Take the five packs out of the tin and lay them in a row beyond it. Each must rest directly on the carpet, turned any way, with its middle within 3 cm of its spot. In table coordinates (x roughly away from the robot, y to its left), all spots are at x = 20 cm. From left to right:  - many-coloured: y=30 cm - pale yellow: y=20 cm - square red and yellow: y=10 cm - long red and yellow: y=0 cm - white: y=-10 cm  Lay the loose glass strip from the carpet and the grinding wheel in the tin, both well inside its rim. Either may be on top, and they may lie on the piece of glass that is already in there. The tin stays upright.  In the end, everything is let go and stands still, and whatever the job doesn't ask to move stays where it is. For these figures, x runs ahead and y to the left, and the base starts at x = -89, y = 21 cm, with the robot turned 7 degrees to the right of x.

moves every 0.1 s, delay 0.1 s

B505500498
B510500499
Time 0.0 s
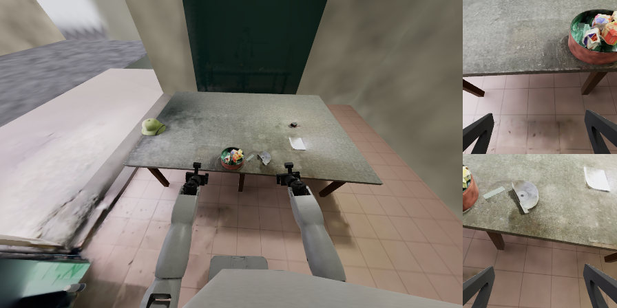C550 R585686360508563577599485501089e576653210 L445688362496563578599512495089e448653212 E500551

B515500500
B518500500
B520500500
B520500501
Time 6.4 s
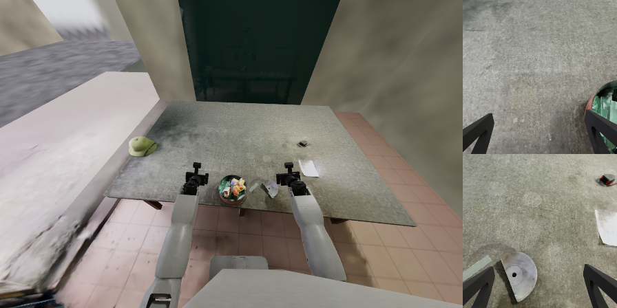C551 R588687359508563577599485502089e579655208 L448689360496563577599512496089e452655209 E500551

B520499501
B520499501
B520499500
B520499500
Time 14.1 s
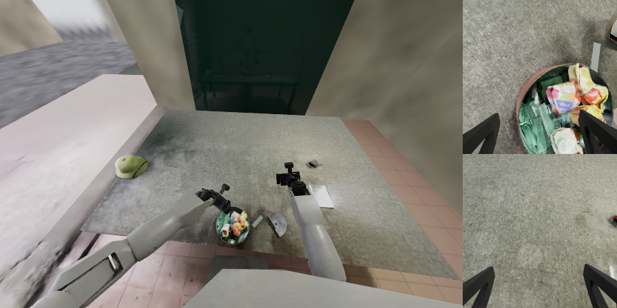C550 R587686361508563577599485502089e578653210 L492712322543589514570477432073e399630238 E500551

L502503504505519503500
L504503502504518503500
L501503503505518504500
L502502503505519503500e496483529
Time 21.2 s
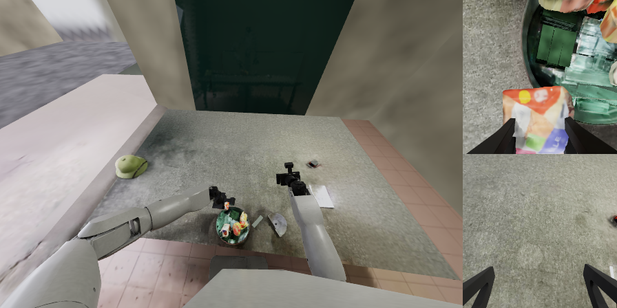C550 R587686361508563577599485502089e578653210 L485729325530595495485500401039e403622262 E500551

L475512515500488501490
L475514513500489501490
L476517515500488500490
L478516516500488500490
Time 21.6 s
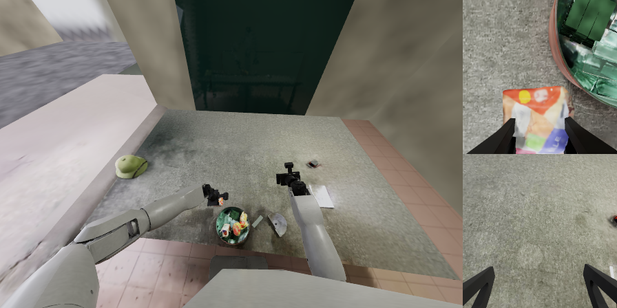C550 R587686361508563577599485502089e578653210 L474734332529596500504499400039e403623260 E500551

L478519515500488500490
L481521515500487500490
L490527510500492499490e519515497
L495531505e524516501
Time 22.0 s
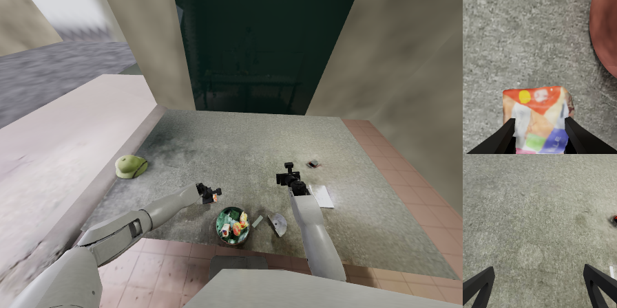C550 R587686361508563577599485502089e578653210 L464741340528596506521500402039e406626259 E500551

L502530499
L506525497
L507517498
L506513500
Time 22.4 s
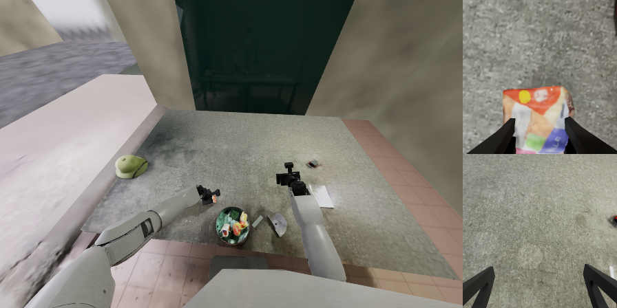C550 R587686361508563577599485502089e578653210 L463751339529596505522498402039e413630259 E500551

L504507500501501500526
L503503501501501501526
L503501501501501500523
L502500501501501500506
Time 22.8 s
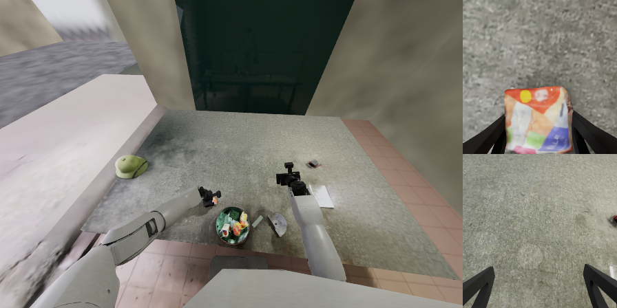C550 R587686361508563577599485502089e578653210 L464753339529596505521499402062e415631259 E500551

hold
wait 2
L501487501
L501473501
L508461494500499500500
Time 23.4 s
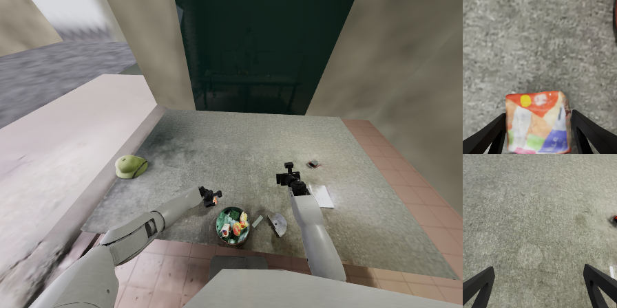C550 R587686361508563577599485502089e578653210 L468749338530595505519500402063e412630258 E500551

L507457489500497501500
L513468482499495502511
L521481475498494502511
L526488471497493502507
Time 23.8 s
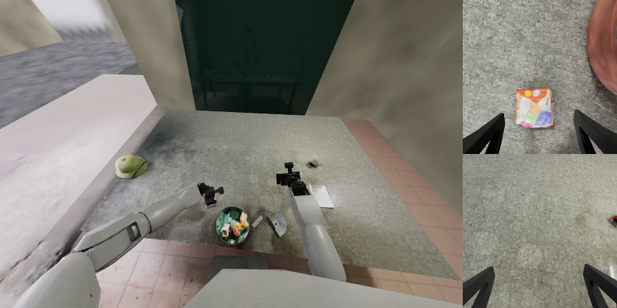C550 R587686361508563577599485502089e578653210 L470734337525596509527502404072e404626255 E500551

L520494477498496500500
L518494481499496501500
L519490481499494502500
L526485477498493502500
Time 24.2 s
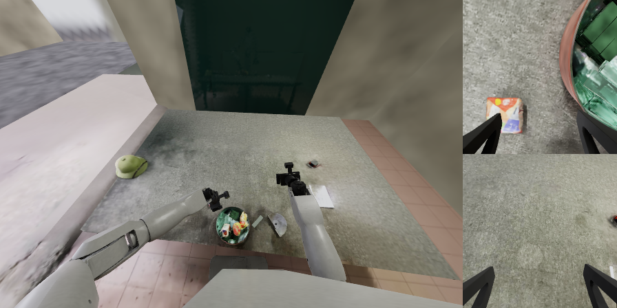C550 R587686361508563577599485502089e578653210 L479731327522597508534500406073e403629250 E500551

L519491483498497500500
L518495481498497500500
L521492479499494502500
L530489472498493502500
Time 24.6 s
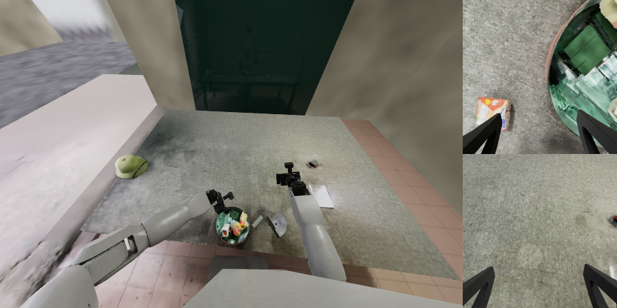C550 R587686361508563577599485502089e578653210 L484726322518598510541502409073e404630247 E500551

L526494477497497499500
L524494479498498499500e491479532
L522492480499495502500e487468548
L524485480499492503500e488461561
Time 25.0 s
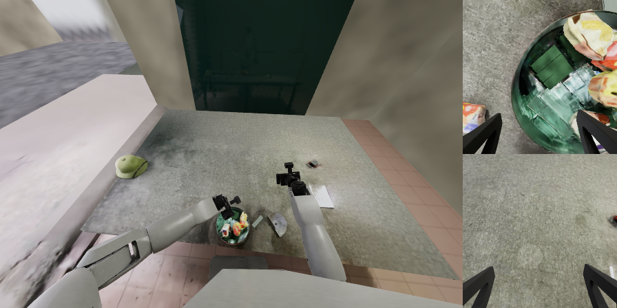C550 R587686361508563577599485502089e578653210 L496726311519598506544497410073e405630249 E500551

L517483490500493504500e492466553
L521483486500491505500e501475545
L526485480499489505500e508485535
L527489477498490505500e513495523
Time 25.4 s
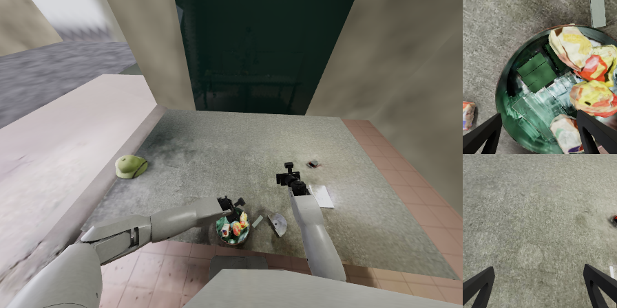C550 R587686361508563577599485502089e578653210 L501721309514599510554501416073e405624260 E500551

L530497475498494502500e517503515
L530502479
L521506487
L511507490e509501508
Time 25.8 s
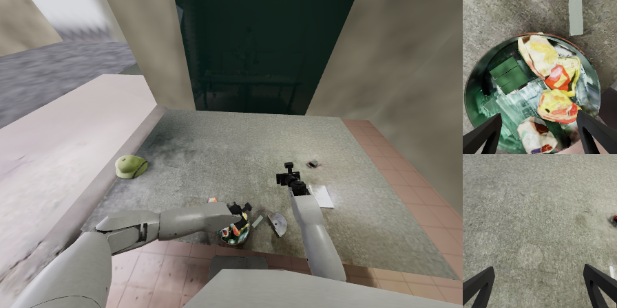C550 R587686361508563577599485502089e578653210 L512721299513599508557500418073e409624265 E500551

L505508493e507498510
L504506498
L505504504
L507505500
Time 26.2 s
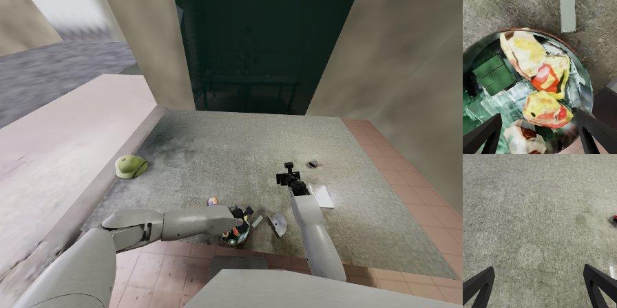C550 R587686361508563577599485502089e578653210 L512725297512599507558499418073e411625266 E500551

L507506497
L505507497e507501505
L504507495500499501500e506501504
L502505496
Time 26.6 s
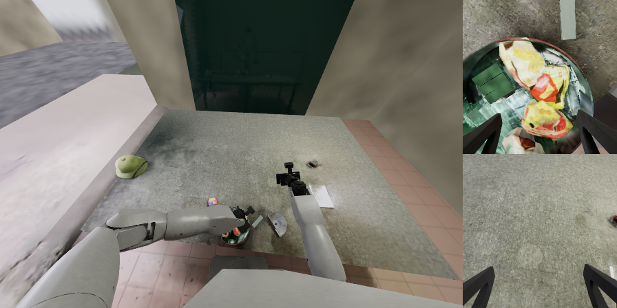C550 R587686361508563577599485502089e578653210 L514727296511599508558500418073e413626267 E500551

L503501499
L502500500
hold
hold
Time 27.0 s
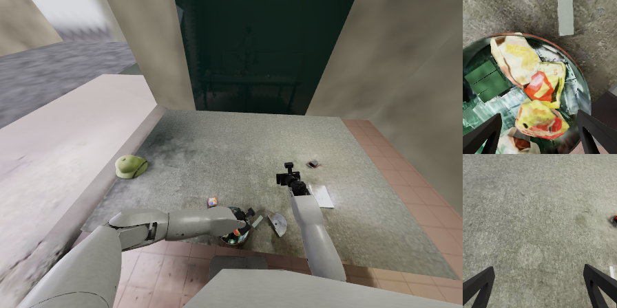C550 R587686361508563577599485502089e578653210 L514727295511599508558500418073e415626267 E500551

L503510504
L505520507
L506524506
L505524502
L504519500
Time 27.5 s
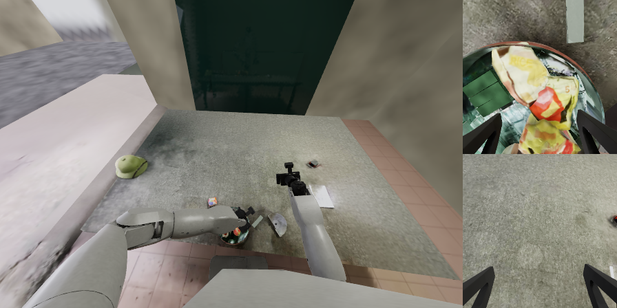C550 R587686361508563577599485502089e578653210 L516735299511599508559500419073e419628268 E500551

L503515501e508509493
L503513500e507509491
L502515495
L501510494499501500460
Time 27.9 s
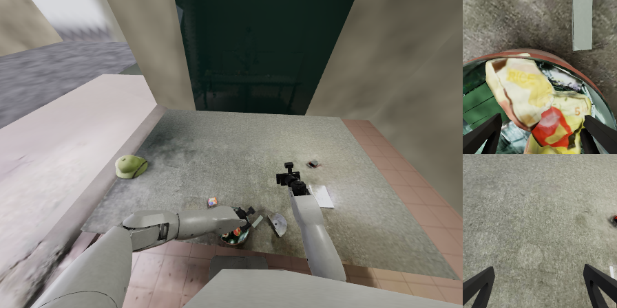C550 R587686361508563577599485502089e578653210 L517741300511599509559500419073e422630267 E500551

L501504497499501500460
L500501499500500500460
L500500500500500500460
L499501501501500500470
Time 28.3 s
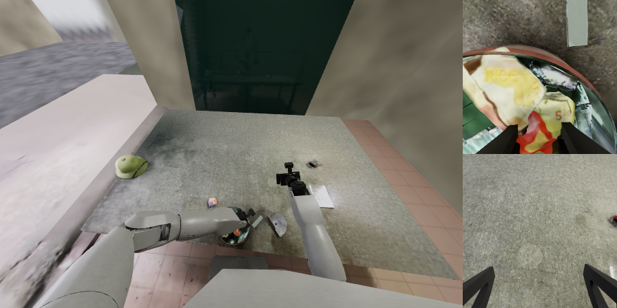C550 R587686361508563577599485502089e578653210 L517742298512599507558499419030e423631266 E500551

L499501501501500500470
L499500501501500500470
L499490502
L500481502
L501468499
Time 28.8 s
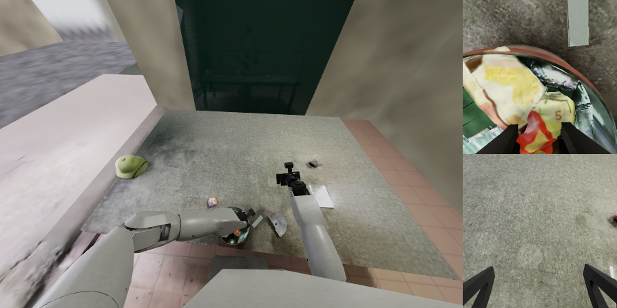C550 R587686361508563577599485502089e578653210 L517739298511599509558501418030e421630266 E500551

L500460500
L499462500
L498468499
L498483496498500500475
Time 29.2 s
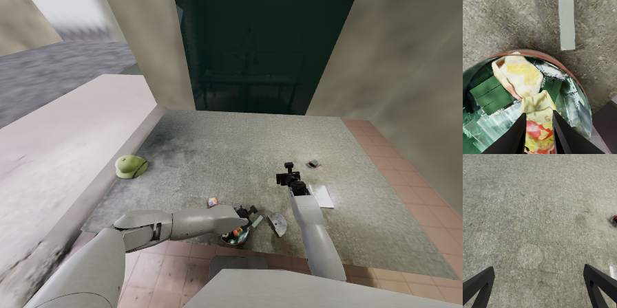C550 R587686361508563577599485502089e578653210 L519724300512599510558501419005e417628266 E500551

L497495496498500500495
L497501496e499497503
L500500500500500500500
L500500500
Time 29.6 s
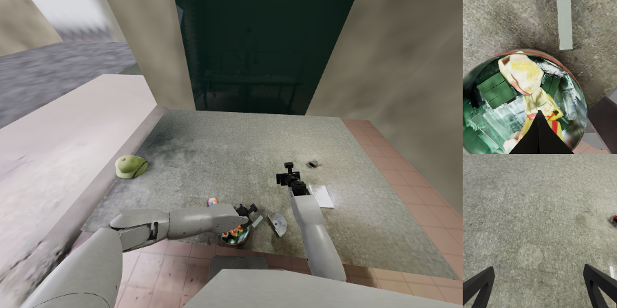C550 R587686361508563577599485502089e578653210 L518724298512599509558500419000e415627267 E500551

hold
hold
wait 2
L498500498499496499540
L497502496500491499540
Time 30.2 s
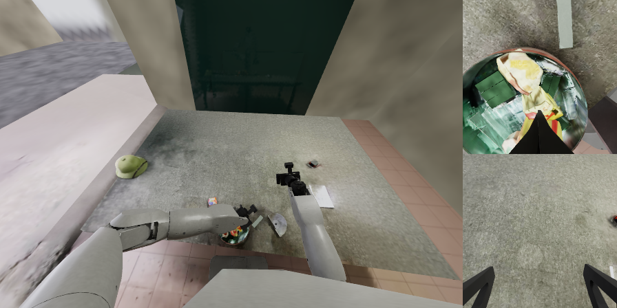C550 R587686361508563577599485502089e578653210 L518723301512599511562501421018e415627266 E500551

L494504494500489499540
L493508485498490499540e494502491
L493508484498490499529e494500493
L493505491500490499514
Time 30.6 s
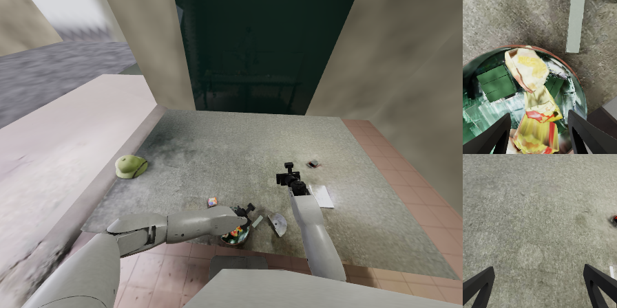C550 R587686361508563577599485502089e578653210 L516725296512599511572500430067e414629262 E500551

L495502498501489498500
L494503494500489499500
L496504492499494500500
L499504491
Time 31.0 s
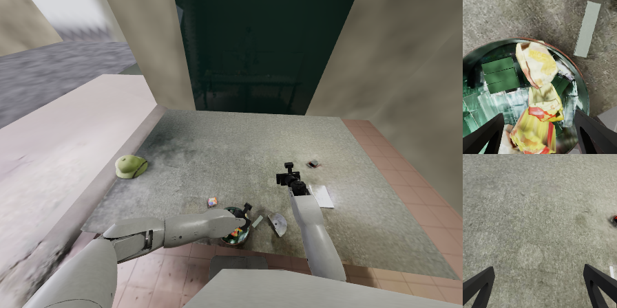C550 R587686361508563577599485502089e578653210 L514725298511598516581501441069e412630259 E500551

L500502494
L500501497
L500501497
L500500498
hold
L500510497498503501500
L501519494496507502500
